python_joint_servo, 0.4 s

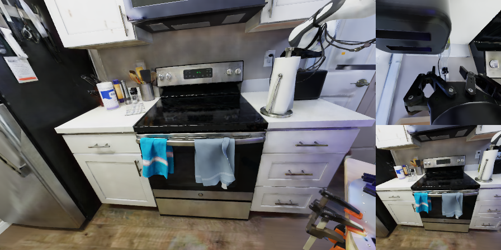R joints -44 25 -8 -93 22 167 -20, 531 -660 259, 52 -57 -64, 74 67 0, 74. Camera 302 570 343, 64 -62 -45, -72 -69 -8
arm.servo_j([-0.763, 0.432, -0.135, -1.620, 0.390, 2.922, -0.342])
arm.gripper.move(0.074)

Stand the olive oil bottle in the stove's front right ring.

arm.servo_j([-0.769, 0.603, -0.138, -1.416, 0.393, 2.896, -0.315])
arm.gripper.move(0.069)
